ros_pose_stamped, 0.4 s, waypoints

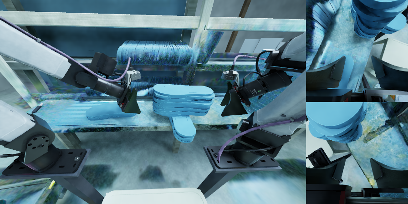R 181 -342 87, 34 63 -70, 85 -52 -5, 87. L 211 59 81, 26 -79 -55, -93 -36 8, 87. Camera -157 -4 351, 83 -4 -56, -3 -100 2
right_pose: {position: {x: 0.1811, y: -0.3417, z: 0.0869}, orientation: {x: -0.809, y: -0.444, z: -0.322, w: 0.210}}
right_gripper: {position: 0.0870}
left_pose: {position: {x: 0.2115, y: 0.0589, z: 0.0806}, orientation: {x: 0.738, y: -0.481, z: 0.368, w: 0.296}}
left_gripper: {position: 0.0870}

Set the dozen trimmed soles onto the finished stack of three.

right_pose: {position: {x: 0.1832, y: -0.3175, z: 0.0650}, orientation: {x: -0.769, y: -0.432, z: -0.368, w: 0.296}}
left_pose: {position: {x: 0.2064, y: 0.0164, z: 0.0661}, orientation: {x: 0.659, y: -0.540, z: 0.398, w: 0.339}}
